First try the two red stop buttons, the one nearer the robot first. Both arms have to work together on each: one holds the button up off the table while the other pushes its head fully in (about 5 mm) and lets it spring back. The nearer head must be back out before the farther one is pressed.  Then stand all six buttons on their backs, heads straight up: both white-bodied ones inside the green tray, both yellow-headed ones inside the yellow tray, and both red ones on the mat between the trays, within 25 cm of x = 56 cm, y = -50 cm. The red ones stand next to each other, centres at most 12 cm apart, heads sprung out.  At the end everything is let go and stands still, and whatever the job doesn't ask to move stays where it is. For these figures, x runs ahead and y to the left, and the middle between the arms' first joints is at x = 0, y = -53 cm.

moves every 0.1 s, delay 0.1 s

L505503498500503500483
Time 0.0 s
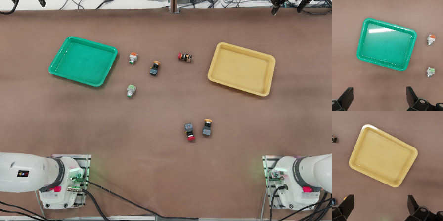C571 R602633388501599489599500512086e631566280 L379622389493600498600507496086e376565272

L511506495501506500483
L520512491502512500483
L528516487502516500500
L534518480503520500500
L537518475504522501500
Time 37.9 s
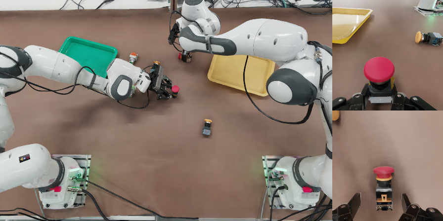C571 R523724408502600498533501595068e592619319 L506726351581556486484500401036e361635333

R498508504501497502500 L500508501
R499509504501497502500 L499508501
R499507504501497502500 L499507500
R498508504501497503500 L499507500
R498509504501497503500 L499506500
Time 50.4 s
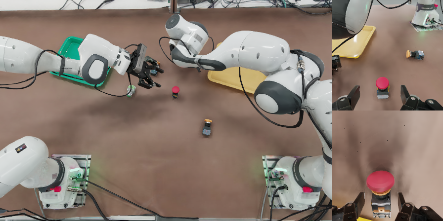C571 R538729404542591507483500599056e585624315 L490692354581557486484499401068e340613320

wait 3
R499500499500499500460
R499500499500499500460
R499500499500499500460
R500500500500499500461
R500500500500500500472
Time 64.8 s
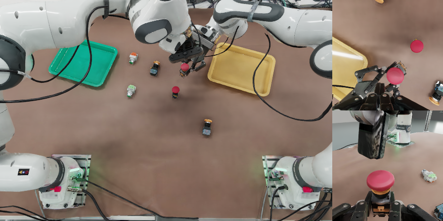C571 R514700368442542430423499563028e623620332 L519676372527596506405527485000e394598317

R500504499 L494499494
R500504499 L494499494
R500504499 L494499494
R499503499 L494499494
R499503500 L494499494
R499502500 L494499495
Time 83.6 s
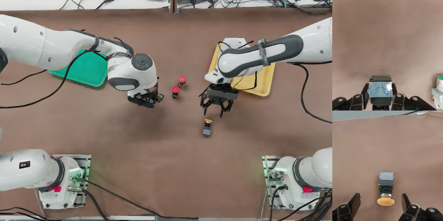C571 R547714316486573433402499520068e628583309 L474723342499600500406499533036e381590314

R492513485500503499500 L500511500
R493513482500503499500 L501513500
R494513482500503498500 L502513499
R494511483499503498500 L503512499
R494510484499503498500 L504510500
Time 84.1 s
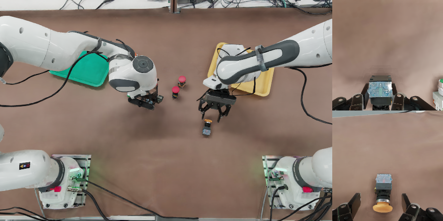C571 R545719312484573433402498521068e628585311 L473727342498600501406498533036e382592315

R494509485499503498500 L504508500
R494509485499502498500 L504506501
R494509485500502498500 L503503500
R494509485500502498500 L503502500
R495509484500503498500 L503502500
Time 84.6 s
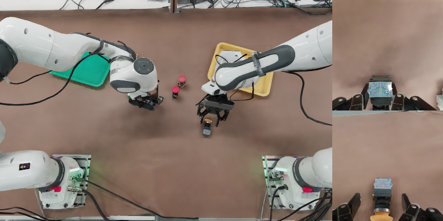C571 R544722307484573433402498521068e627586312 L473730342498600500406498533036e382593316

R496509485499503498500 L503502500
R497507488499503498500 L503502500
R496506489499503498500 L503502500
R496505490499503498500 L503502500
R496505489499503498500 L502502500
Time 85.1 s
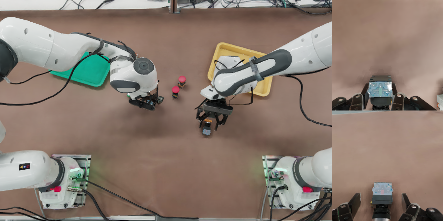C571 R543726304484573433402498521068e626587313 L473730342498600501406498533036e382593316

R497504491499502498500 L502502499
R497505491500502498500 L501502499
R497505491500503498500 L501502499
R497504492500503498500 L501502499
R498503493499503498500 L501502499
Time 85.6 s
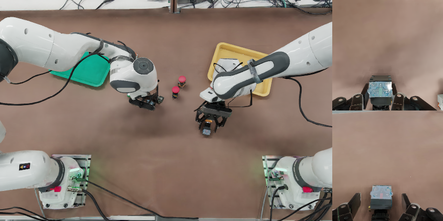C571 R543727302484573434402498521068e625588313 L474730342499600501406499533036e382593316

R498501495499502498500 L501502499
R498500496499503498500 L501502499
R498500497499503498500 L501502499
R498500497499503498500 L501502499
R498500497499503498500 L501502499
R498500497499503498500 L501502499
R498500497499503498500 L501502499
R498500497 L501502499
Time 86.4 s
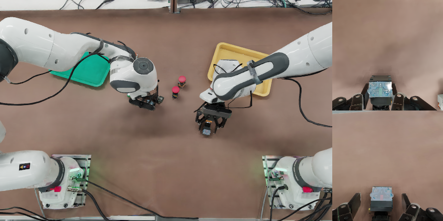C571 R543727301484573433402498522068e625588314 L474730342499600501406499533036e382593316

R499501497 L501502499
L501502499
R502501500 L501502499
R502500501 L501502499
R502500501 L501502499
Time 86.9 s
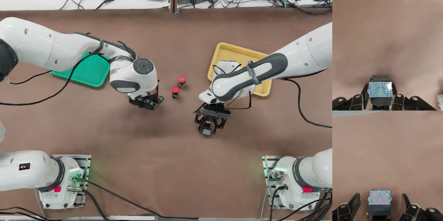C571 R542728300483572433403499524068e624588313 L474730342499600501406499533036e382593316

R502500502 L501502499
R502500502 L501502499
R502500502 L501502499
R502500501 L501502499
R502500501 L501502499
R502500501 L501502499
R502500501 L501502499
R502500501 L501502499
L501502499
L501502499
L501502499
L501502499
R501499500501499500460 L501502499499500499532
R501499501501499500460 L501502499499500499532
R501499501501499500460 L501502499499500499532
R502499501501499500460 L501502499499500499525
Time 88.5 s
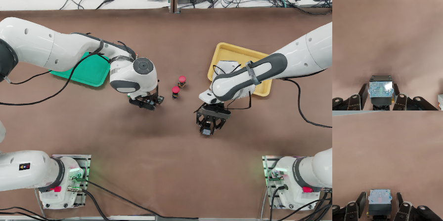C571 R542728300483572433403500524036e624588313 L474730342499600500406499533056e382593316

R502499501501499500464 L500500499500501500512
R502499501501499500464
R502499501501499500464 L500497500
R502499501 L499497501
R502499501 L499497501
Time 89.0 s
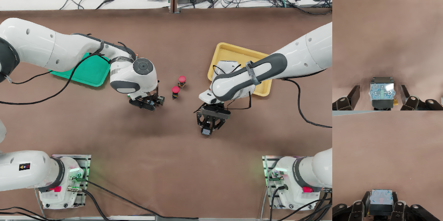C571 R542728300483572433403500524036e624588313 L474731341500600500406500533068e382594317

R502499501 L498497501
R502499501 L498497501
R502499501 L498497501
R502492501 L498492501
R502486501 L498487501
R502475500 L497481501
R501464498 L496476500
R503455502498502497490 L493471499
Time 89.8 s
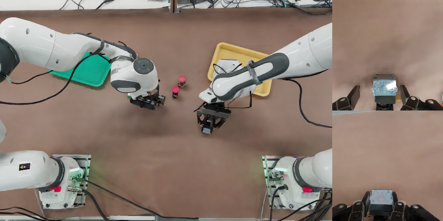C571 R542724301484574434403499523036e624584309 L476729342501600501406501533068e382594316

R506450508499504494490 L490467499
R511455519499507488490 L487463499
R513460528500510483490 L486461498
R514469535500513480490 L485460497500501503500
R515478541500515478490 L484461496500501503500
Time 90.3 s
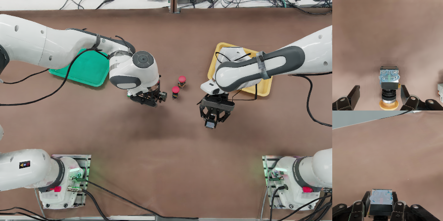C571 R545709307489576436405512530036e625577300 L478719343503600500405503533068e379591314

R519488545501515476490 L482462495500501504500
R520495546501515475490 L481464494500501504500
R520499546501515475490 L479465494501501504500
R520501546501515476490 L477465494502501503500
R521504545502515476490 L472470495504500503500
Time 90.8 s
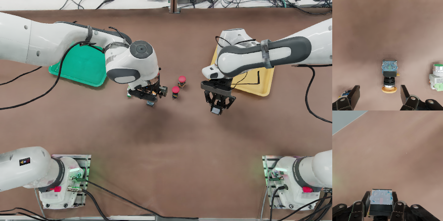C571 R553705323500581442420535549036e624576298 L479707344504600501405504532068e376585309

R521507545502516476490 L467476497507500503500
R522509544502516476490 L462485499509500503500
R523511544502516477490 L460491500511499502500
R525512544502516477490 L458498502513499501500
R527513544503517476490 L457503504514498502500
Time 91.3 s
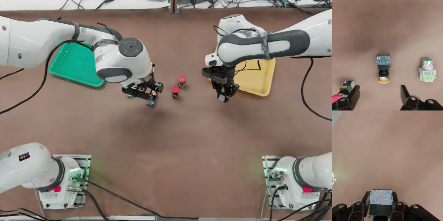C571 R562704338512584448443549566036e622578301 L474701346508599509405505532068e372578301

R528513544503517476490 L457506505515498502500
R529513543504517476490 L459507505515497502500
R530514542505517476490 L462506505514497502500
R531514542506517476490 L462506505514497503500
R533515540507517476490 L463506507513497503500
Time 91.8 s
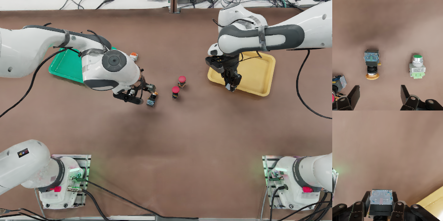C571 R572704352523585452472553580036e620581305 L466703348512597522405504531068e373572292

R534515540507517477490 L464506507513497503500
R534515539508517477490 L465505508512496503500
R535515538508517477490 L467505507511496502500
R535515536509516477490 L470504506511497502500
R534516534509516477490 L472503505510497502500
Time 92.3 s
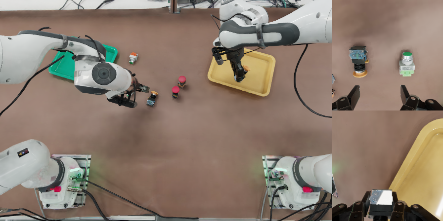C571 R582704363533584457498546589036e618584308 L460705351513594532405503530068e375570287

R533516532509515478490 L474502504510497502500
R532516530508514480490 L475501504509497502500
R530517528508513481490 L476500503509497502500
R530517526508513482490 L476500503509497502500
R529518524507512482490 L476500502508497502500
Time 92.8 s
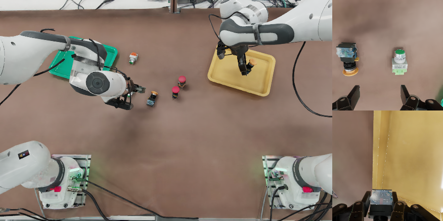C571 R592704373543582462522532592036e616587310 L455707354515590541404503529068e377569286

R528518523507511483490 L477500502508497502500
R526519522507510484490 L477500502508497501500
R525520520506510485490 L477500501508497501500
R524521518506509485490 L478501501507497502500
R523522517505509486490 L478502501506497502500
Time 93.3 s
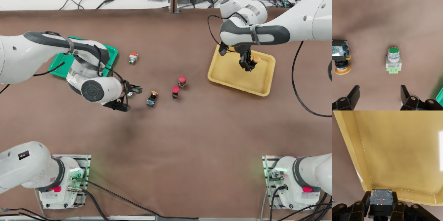C571 R599705379549580465537518591036e615590312 L452708355517587547404503528068e376569286

R522523516505508487490 L478504501506497502500
R521524516504507487490 L479505501506497502500
R520525515504506488490 L480507500506497502500
R519527514504506489490 L482509499505498502500
R518529512503505490490 L484511498503498502500
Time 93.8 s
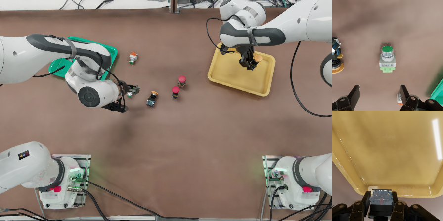C571 R603708383554577467545507589036e613593315 L448709357517583554404502528068e376570287

R517530512503504490490 L486513496502498502500
R515532511502503492490 L488515496
R512532510502503493490 L490516495
R511529509501502494490 L492514495
R511528509501502494490 L492513494
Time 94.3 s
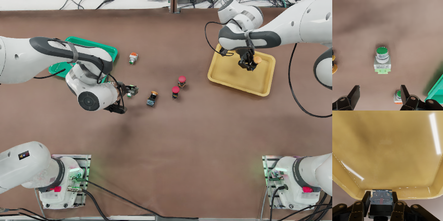C571 R605713384556576467548503588036e612596316 L446712358516581556404501527068e375570288

R511527509501501494490 L493511495
R511527508501501494490 L493510496
R511525508500501495490 L493508496
R511526507500501495490 L493507496
R511527507500501495490 L494505497
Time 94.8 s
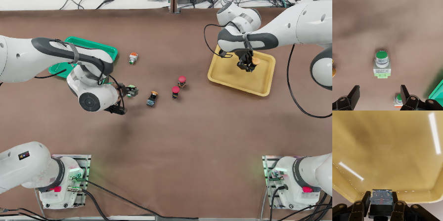C571 R605716384556576467548503587036e612598317 L446714357516582555404501527068e374572291

R511525507500501495490 L494505497
R511523507500501495490 L494505497
R511521507501501495490 L494505497
R511519507501501495490 L493505497
R511519507501501494490 L493504497
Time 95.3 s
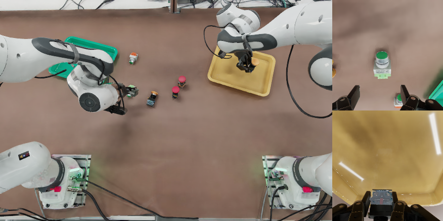C571 R605718384556576467548503588036e611599318 L446714357516582555404501527068e374572291

R512518506500501494490 L494504497
R512518506500501494490 L494504496
R512519506500501495490 L495504496
R512519506500501495490 L495504496
R512519506500501495490 L494504496
R512519506500501495490 L494504496
R512519506500501495490 L494504496
R510518504500501495490 L494504496
R507516502499501497490 L494504496
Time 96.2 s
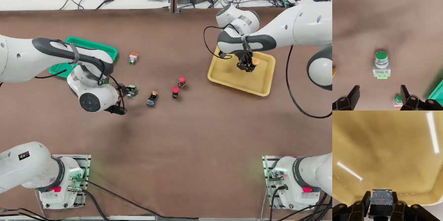C571 R607720386558575468548500588036e611600319 L446714357516582555404501526068e374572291

R503510500 L495503497
R502505499 L496502498
R502501499 L498501499
R502500498
R502500497
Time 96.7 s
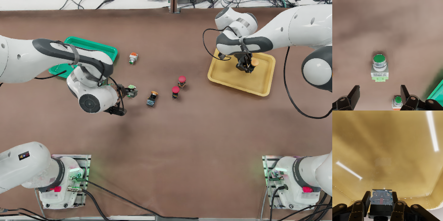C571 R607722387559574468549500587036e610603320 L445715357515582555403500526068e374572291

R503500496
R503501496
R503501496
R503501496
R503501496
R503501496
R502501496
R501501497
hold
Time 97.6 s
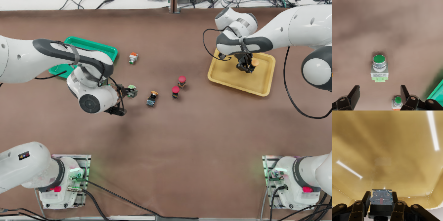C571 R607722386559574467549500587036e610603321 L444715356515582555403500526068e374572291

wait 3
R500502499 L501502501
R500504499 L502505502
R500508499 L504509503
R499512499 L505512503
R499515500 L506515504
R498517501 L507516505
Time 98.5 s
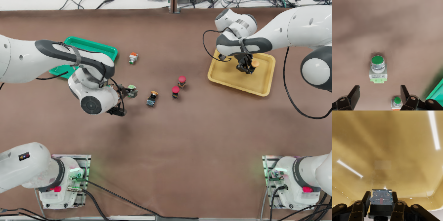C571 R608724386560573466549500587036e610604321 L444717357513581557403498526068e374573293

R498517503 L508516507
R497515504 L509516509
R497513505 L510516509
R497510506501501501490 L509515509
R497508506 L509512508
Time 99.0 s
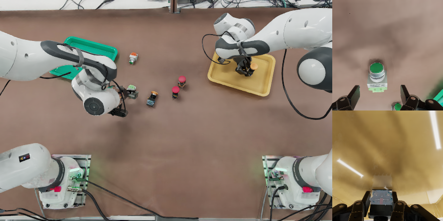C571 R608729385560572465549501587036e610606322 L444723358513582556403498526068e372577299

R497506506 L508510507
R497505505 L508509508
R497505504 L508509508
R497505504 L508509508
R497505504 L508509507
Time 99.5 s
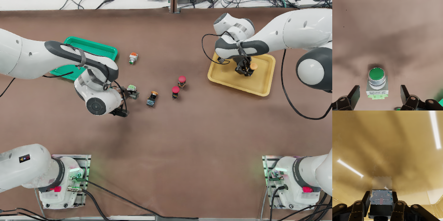C571 R608729385560572465550500587036e610607323 L445726359513582556403498526068e371580304

R497505504 L507507506
R497505504 L507504506
R497505504 L506502506
R497505504 L506500506
R498505503 L506500505
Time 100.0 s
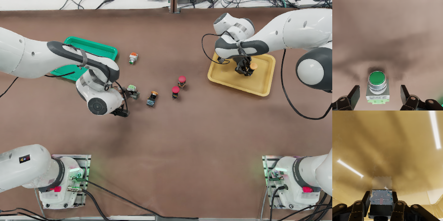C571 R608729386560572466550500587036e610607323 L445728359514582556403499526068e371582306

R498505502 L506500505
R498505502 L506500505
R498505502 L506500505
R498505502 L506500505
R498505502 L505500504
R498505502 L503501502
R498505502 L502501501
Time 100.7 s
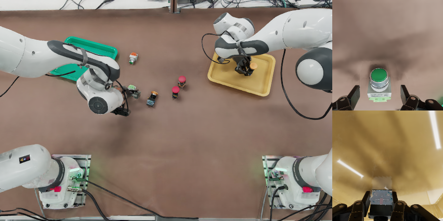C571 R608729386560572466550500587036e610607323 L446728360514582556403500525068e371583306

R498505502
R498505502
R498505502
R498505502
R498505502501500501532 L499500500500502500460
R498505501501500501532 L499500500500502500460
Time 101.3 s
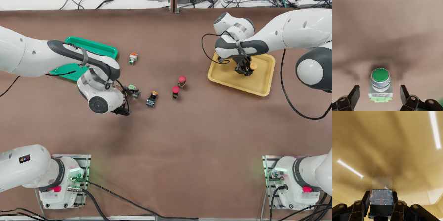C571 R608729386560572466550500587036e610607323 L447728361515582556403500526068e371583307

R498505501501500501532 L499500500499501500460
R499504501500500501524 L499500499499500500460
R500501500500500501512 L500500499499500500464
L500500499499500500464
R500498499 L500500499499500500464
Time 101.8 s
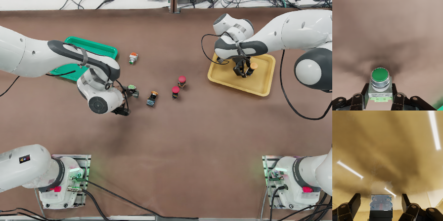C571 R608731386559573466550500587068e610608323 L447728361515581556403500526036e371583307

R500498499
R500498498
R500498498
R500498498
R500498498
R499489498 L499494499
R498480498 L499488499
R495468500 L498477500
R492457500 L496466501
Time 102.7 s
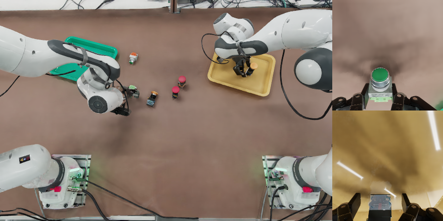C571 R607730387559573467550499587068e610608323 L448728360516582554404501527036e371582306

R489447500 L490454505502496499490
R488443500 L484446508503493497490
R485442499 L477447512503487495490
R483444497 L471453512503483492490
R475450493498502502500 L467464511502479490490
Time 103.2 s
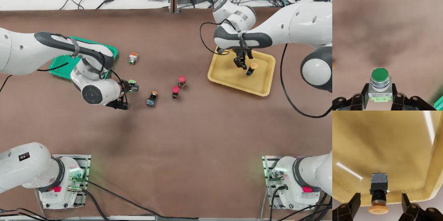C571 R604714391559574468551497586068e610603320 L449716364520583553403509521036e370577299

R468455490499505502500 L466473509501477489490
R461464485501508503500 L465482509501477488490
R456471482502510503500 L466487509501477487490
R454479478503512503500 L467491509500478487490
R453484476503514503500 L469493509500478486490
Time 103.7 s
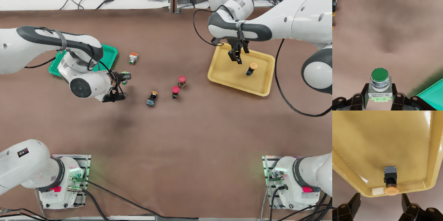C571 R589702388553577465558496581068e607601318 L439708371519580557405529492036e368572291

R453488475503515503500 L470494510500479486490
R454489475503515503500 L472495511500479485490
R454491475503515503500 L474497511499479485490
R453491476503515503500 L476499511499480484490
R453492476503515503500 L478501512498480483490
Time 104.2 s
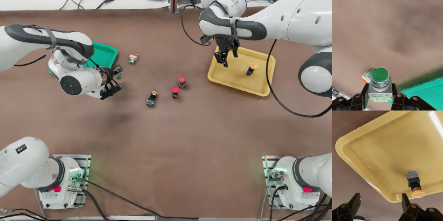C571 R574700382544581462571495570068e604601316 L431706376518577561416544470036e364572291

R452492477503515503500 L480502513498480482490
R451494478502515503500 L481502515498480481490
R451495479502516503500 L482501517499480480490
R450496479502516503500 L483500518499480480490
R450498480502516504500 L484499519499480480490
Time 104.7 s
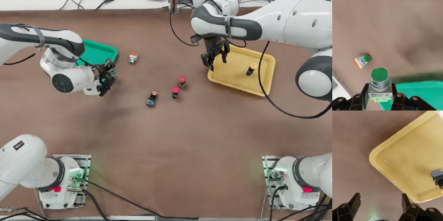C571 R557699375534584458583494555068e601601315 L422707381519575563437558449036e356575292

R449499480501516503500 L484498519499480480490
R449499480501516503500 L484498519499481480490
R448499481500516503500 L484497519499481479490
R448499481500516503500 L484497519499481479490
R448499481499516503500 L485497519499481479490
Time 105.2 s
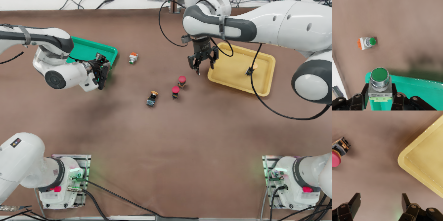C571 R538699367521586454594496535068e598602313 L413708388520573565469568433036e342582294

R448499481499516503500 L485496519499481479490
R448498481499516502500 L486496519499481479490
R448498481499516502500 L485495520499481478490
R447498480498516502500 L485495520499481478490
R447498480498515502500 L485494520500481478490
